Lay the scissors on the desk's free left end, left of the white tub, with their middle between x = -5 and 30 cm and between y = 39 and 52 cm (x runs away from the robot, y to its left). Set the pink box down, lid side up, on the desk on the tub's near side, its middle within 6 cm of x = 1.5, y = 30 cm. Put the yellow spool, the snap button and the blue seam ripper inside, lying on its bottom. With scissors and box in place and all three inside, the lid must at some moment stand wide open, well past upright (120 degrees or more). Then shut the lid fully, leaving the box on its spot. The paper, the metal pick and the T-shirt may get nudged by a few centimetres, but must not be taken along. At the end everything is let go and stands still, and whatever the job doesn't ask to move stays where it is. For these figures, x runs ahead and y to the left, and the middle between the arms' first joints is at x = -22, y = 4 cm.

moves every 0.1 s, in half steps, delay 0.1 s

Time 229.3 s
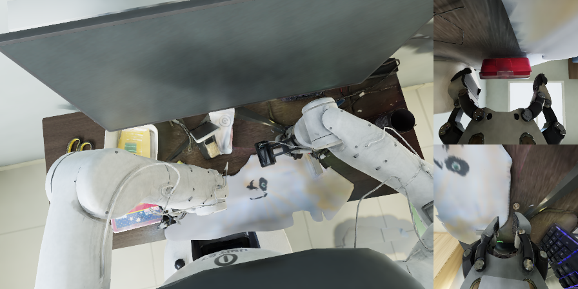C578 R551711292489599496468501595027e621642247 L449715244435574480527498404115e453604256

hold
hold
hold
hold
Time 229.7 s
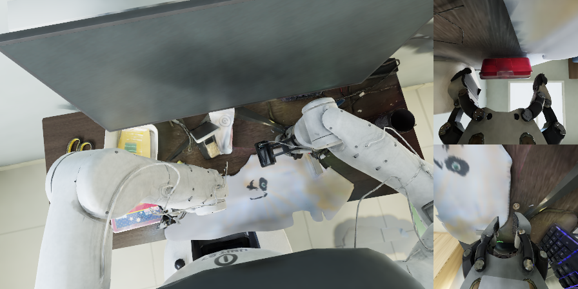C578 R551711292489599496468501595027e621642247 L449715244435574480527497404115e453604256

hold
hold
hold
hold
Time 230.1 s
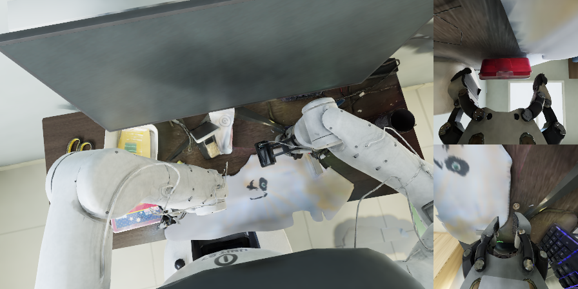C578 R551711292489599496468501595027e621642247 L449715244435574480527497404115e453604256

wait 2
L500500500500500500475
L500500500500500500475
L500500500500500500482
L502500500500500500490
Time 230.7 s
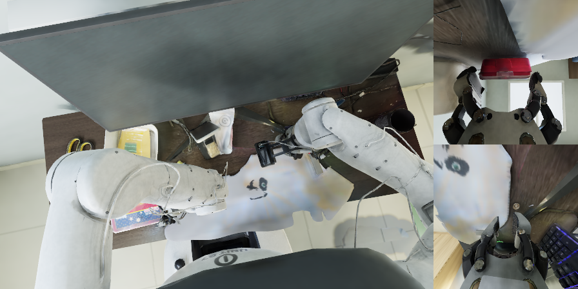C578 R551711292489599496468501595027e621642247 L449715244435574480527497404100e453604256

L502500500500500500490
L500500500500500500490
L500482500504500484490
L500462498509500469490
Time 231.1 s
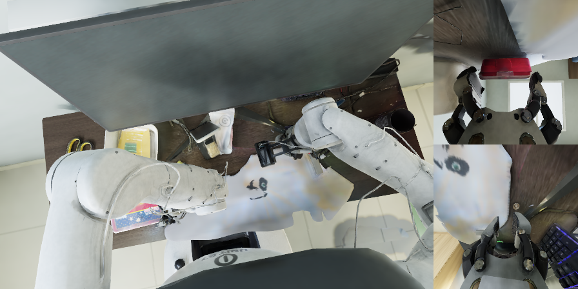C578 R551711292489599496468501595027e621642247 L449715243439576480526496404100e449600256

L494448501512500463490
L490446501512500463490
L486446499512500463490
L484446496510500463490
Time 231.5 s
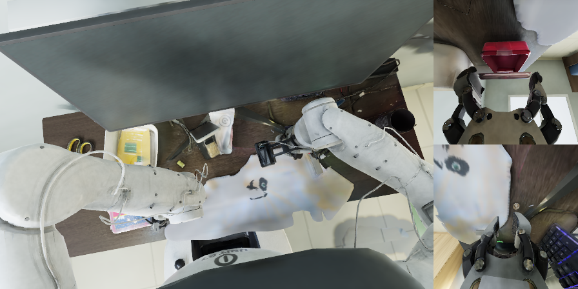C578 R551711292489599496468501595027e621642247 L448706243462592487526497403100e432585251

L480450496510500463490
L476452496512498463490
L473454493512498463490
L471454491510498463490
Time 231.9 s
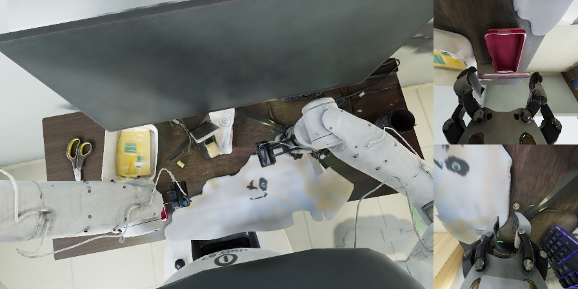C578 R551711292489599496468501595027e621642247 L444698242485599493524497403100e413573238

L467458490510498463490
L465460492512496463490
L463464492512496463490
L465466492510496463490
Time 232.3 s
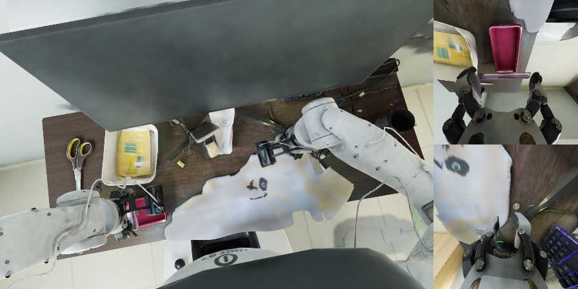C578 R551711292489599496468501595027e621642247 L438691240512599500523497403100e395567212

L462468494510496463490
L456470497512496463490
L452476497514494463490
L450480497512494463490
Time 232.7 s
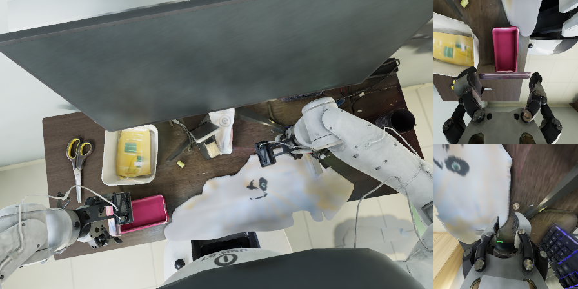C578 R551711292489599496468501595027e621642247 L430686237543590507522498403100e387568186

L466488498506496481490
L466494498506496485490
L472492497508500477490
L464496494506498479490
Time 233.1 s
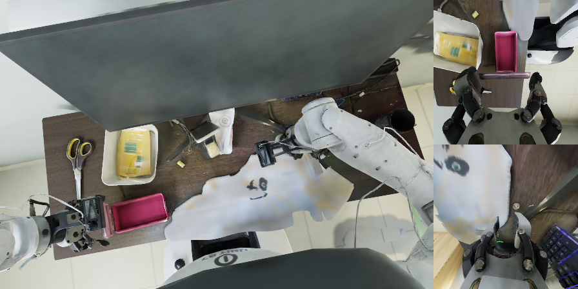C578 R551711292489599496468501595027e621642247 L424684236558581512523498403100e387569180

L478498500503498488490
L484500500503498492490
L486498499505500488490
L482500498503500488490
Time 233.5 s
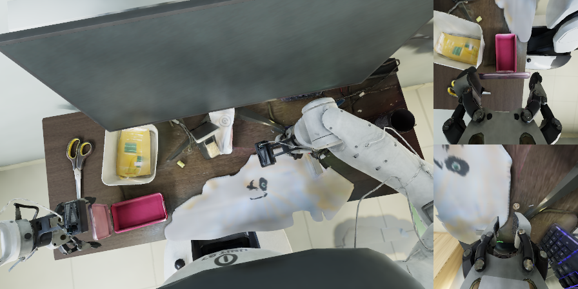C578 R551711292489599496468501595027e621642247 L421683235565574514523498403100e386571178

L484500500503500492490
L488500499503500492490
L488500497503500492490
L488502497503498492490
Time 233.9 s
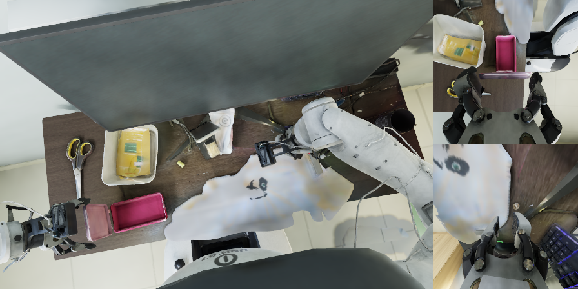C578 R551711292489599496468501595027e621642247 L418683235570570515523499403100e385574178

L490502499503498494490
L494502499
hold
hold
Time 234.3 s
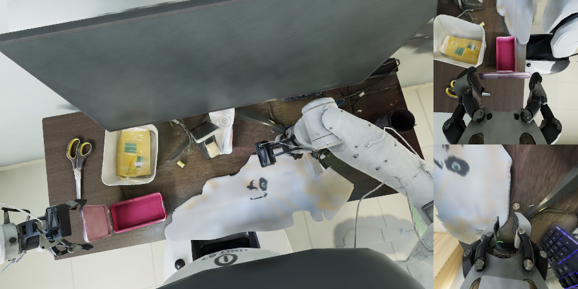C578 R551711292489599496468501595027e621642247 L417683234572568517524499403100e384575178

hold
L498500498500498500521
L499500494500496500521
L501496494496496516516
